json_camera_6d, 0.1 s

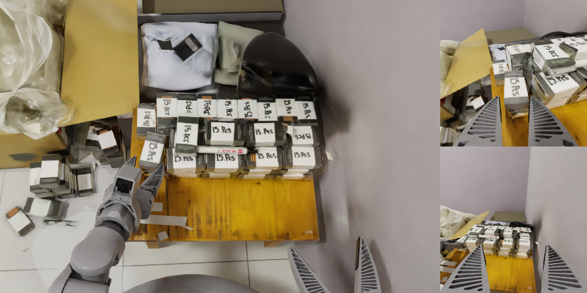R 189 180 707, -14 -73 67, 99 -8 12, 119. L -176 46 954, 12 -47 87, 97 26 1, 58. Camera 967, 11 -37 -92
{"right": {"position": [0.189, 0.180, 0.707], "rotation": [0.033, -0.676, -0.736, 0.989, -0.083, 0.120], "gripper": 0.119}, "left": {"position": [-0.176, 0.046, 0.954], "rotation": [0.234, -0.842, -0.486, 0.965, 0.261, 0.012], "gripper": 0.058}}

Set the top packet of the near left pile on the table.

{"right": {"position": [0.189, 0.180, 0.707], "rotation": [0.033, -0.676, -0.736, 0.989, -0.083, 0.120], "gripper": 0.119}, "left": {"position": [-0.174, 0.044, 0.954], "rotation": [0.232, -0.839, -0.492, 0.965, 0.264, 0.006], "gripper": 0.058}}
